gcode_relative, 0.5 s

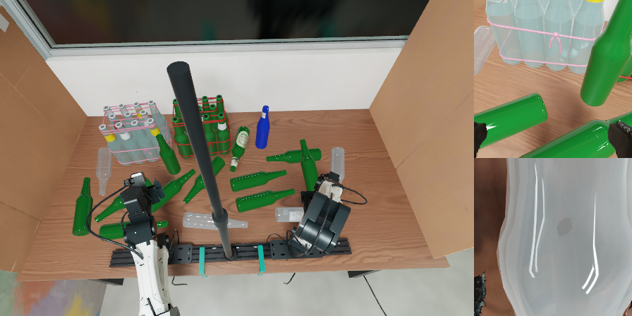R 144 -321 38, 2 13 -99, -100 4 -1, 92. L 215 319 211, 86 28 -43, 30 -95 -1, 90. Camera -200 -23 1008, 55 -1 -84, -4 -100 -1

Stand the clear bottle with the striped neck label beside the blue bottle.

T1 G91 G1 X-0.5 Y-0.2 Z-0.3
T2 G91 G1 X0.0 Y0.0 Z0.0 A0.0 B0.0 C0.0 S91.1
